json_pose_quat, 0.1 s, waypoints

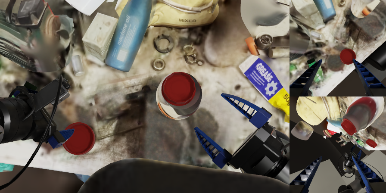R 275 -120 228, 57 81 -9, -60 35 -71, 102. L 248 240 121, 26 -27 -93, -68 -73 2, 102. Camera 130 5 928, 23 3 -97, 13 -99 0
{"right": {"position": [0.275, -0.120, 0.228], "rotation": [0.674, -0.567, 0.471, 0.053], "gripper": 0.102}, "left": {"position": [0.248, 0.240, 0.121], "rotation": [0.081, 0.914, -0.356, 0.176], "gripper": 0.102}}

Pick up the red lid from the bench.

{"right": {"position": [0.251, -0.095, 0.222], "rotation": [0.678, -0.494, 0.514, 0.179]}, "left": {"position": [0.227, 0.224, 0.102], "rotation": [0.064, 0.914, -0.375, 0.137]}}
